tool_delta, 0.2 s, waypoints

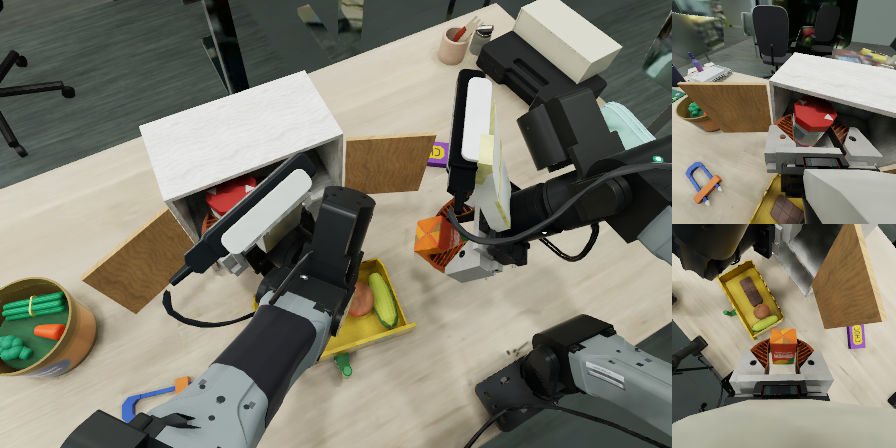R 146 514 241, -56 82 12, 21 0 98, 49. L -139 509 290, -69 31 65, 68 -1 73, 63. Camera 659, 0 89 46, 100 0 0

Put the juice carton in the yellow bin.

R500499499499500500495 L499506503496498502484
